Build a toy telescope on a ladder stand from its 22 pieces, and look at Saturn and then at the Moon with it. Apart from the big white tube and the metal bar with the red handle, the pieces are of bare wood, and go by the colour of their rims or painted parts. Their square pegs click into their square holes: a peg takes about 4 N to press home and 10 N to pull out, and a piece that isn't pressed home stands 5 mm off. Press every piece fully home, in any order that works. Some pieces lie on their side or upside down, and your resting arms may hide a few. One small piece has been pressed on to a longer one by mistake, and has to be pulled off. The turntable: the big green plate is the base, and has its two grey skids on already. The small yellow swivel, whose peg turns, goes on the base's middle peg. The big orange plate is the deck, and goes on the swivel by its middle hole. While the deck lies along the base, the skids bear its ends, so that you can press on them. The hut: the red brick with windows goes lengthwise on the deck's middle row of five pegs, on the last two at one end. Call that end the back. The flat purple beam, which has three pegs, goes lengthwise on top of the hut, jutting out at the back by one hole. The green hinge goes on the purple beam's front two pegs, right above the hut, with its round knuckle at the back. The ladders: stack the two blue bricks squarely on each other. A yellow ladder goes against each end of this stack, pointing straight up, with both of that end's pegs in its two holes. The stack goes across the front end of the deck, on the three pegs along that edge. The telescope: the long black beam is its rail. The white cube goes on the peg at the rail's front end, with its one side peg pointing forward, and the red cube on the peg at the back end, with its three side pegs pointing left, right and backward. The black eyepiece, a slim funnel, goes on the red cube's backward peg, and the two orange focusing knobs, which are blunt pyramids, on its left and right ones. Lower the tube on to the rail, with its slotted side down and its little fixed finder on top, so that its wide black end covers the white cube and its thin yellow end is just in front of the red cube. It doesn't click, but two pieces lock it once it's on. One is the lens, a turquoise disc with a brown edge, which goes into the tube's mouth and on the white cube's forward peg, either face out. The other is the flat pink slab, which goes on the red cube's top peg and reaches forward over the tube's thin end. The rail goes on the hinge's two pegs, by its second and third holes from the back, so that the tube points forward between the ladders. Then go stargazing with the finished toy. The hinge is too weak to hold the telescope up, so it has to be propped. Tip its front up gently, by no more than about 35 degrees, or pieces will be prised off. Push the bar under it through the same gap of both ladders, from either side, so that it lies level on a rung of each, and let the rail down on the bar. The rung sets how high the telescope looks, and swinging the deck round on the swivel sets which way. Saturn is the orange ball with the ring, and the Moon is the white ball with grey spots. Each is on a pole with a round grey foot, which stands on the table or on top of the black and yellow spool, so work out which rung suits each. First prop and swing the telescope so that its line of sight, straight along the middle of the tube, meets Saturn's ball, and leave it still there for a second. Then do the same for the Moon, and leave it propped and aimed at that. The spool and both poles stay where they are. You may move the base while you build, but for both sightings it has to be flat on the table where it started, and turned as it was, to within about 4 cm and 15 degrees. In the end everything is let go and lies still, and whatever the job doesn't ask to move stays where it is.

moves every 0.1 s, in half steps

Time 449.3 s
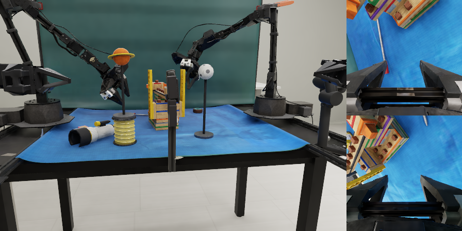C513 R510533535469587462540548578056 L443547513555579526474546415055

R528514508526502497500 L497502480501518514500
R526512505526502497500 L497502480501518514500
R518510503518502499500 L501498484501514510500
R516510503516500501500 L501498484501514510500
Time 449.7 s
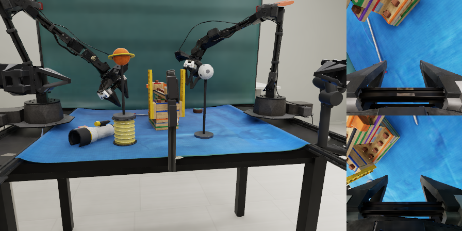C513 R513534536469592474540537584056 L441549510550583522463544418055

R518512505516500501500 L501498484501516510500
R518510505518500501500 L501500482501518510500
R520510505520500501500 L501500482501516510500
R516510505516502501500 L503498484500514508500
